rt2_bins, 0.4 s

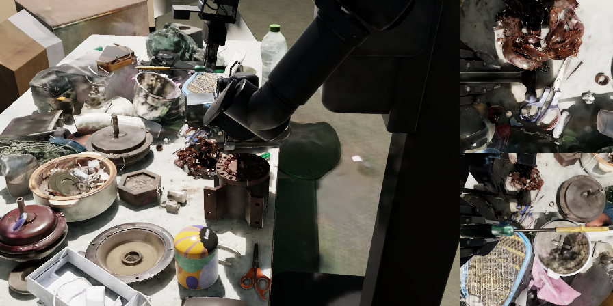R 340 -309 202, 17 5 -98, 30 -96 0, 22. L 269 -182 22, 12 -24 -96, 17 -95 26, 28. Camera 150 1083 741, 8 -86 -51, -100 -9 0

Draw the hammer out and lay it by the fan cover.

0 128 128 128 128 128 128 255 128 127 125 128 128 128 255
